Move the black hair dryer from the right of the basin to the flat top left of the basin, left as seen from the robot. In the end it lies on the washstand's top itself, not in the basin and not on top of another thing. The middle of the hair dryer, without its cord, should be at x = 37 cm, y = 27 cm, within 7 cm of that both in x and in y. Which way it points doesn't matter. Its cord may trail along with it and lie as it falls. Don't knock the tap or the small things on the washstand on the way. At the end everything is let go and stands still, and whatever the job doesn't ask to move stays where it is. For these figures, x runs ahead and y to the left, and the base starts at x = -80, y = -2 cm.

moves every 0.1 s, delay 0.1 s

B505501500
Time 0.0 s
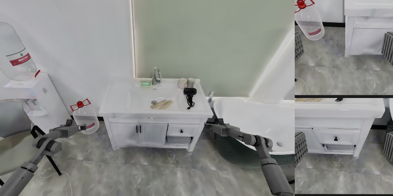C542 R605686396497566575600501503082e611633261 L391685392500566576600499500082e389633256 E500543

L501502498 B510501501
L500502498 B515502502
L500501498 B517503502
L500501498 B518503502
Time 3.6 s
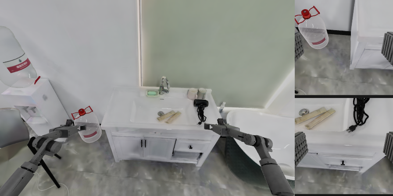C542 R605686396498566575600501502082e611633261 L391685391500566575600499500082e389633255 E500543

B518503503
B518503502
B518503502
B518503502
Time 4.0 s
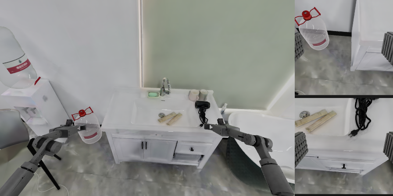C542 R605686396498566575600501502082e611633261 L391685391500566575600499500082e389633255 E500543

B518503503
B518503503
B517503503
B517503502
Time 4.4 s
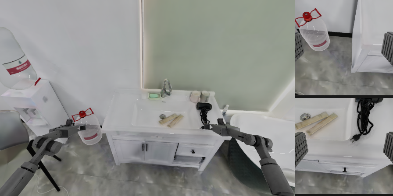C542 R605686396498566575600501502082e611633260 L391685391500566575600499500082e389633255 E500543

B517503502
B518503502
B518503502
B518503502
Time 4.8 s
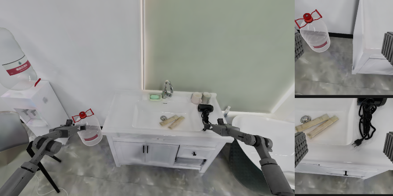C542 R605686396498566575600501502082e611633261 L391685391500566575600499500082e389633255 E500543

B518503503
B518503503
B518503503
B518503502
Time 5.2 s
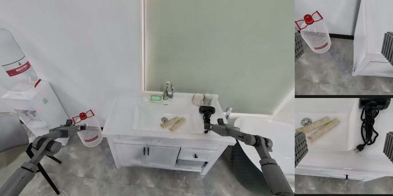C542 R605686396498566575600501502082e611633260 L391685391500566575600499500082e389633255 E500543

B518503502
B518503502
B518503502
B518503503
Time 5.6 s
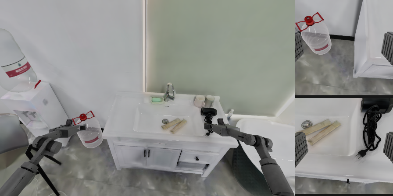C542 R605686396498566575600501502082e611633261 L391685391500566575600499500082e389633255 E500543

B518503503
B518503503
B518503502
B518503502
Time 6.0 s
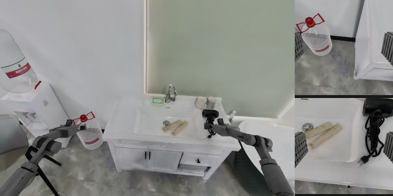C542 R605686396498566575600501502082e611633261 L391685391500566575600499500082e389633255 E500543

B518503502
B518503502
B518503503
B517503503
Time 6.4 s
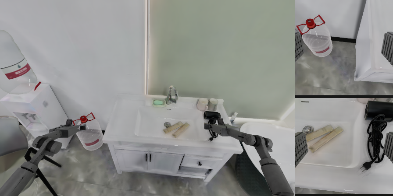C542 R605686396498566575600501502082e611633260 L391685391500566575600499500082e389633255 E500543

B517503502
B517503502
B518503502
B518503502
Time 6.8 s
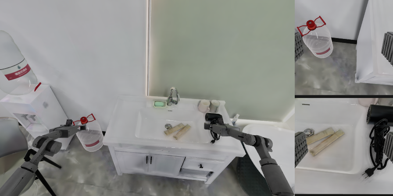C542 R605686396498566575600501502082e611633261 L391685391500566575600499500082e389633255 E500543

B518503503
B518503503
B518503503
B518503502
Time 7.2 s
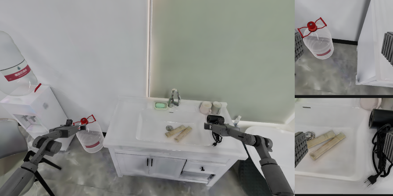C542 R605686396498566575600501502082e611633260 L391685391500566575600499500082e389633255 E500543

B518503502
B518503502
B518503502
B518503503
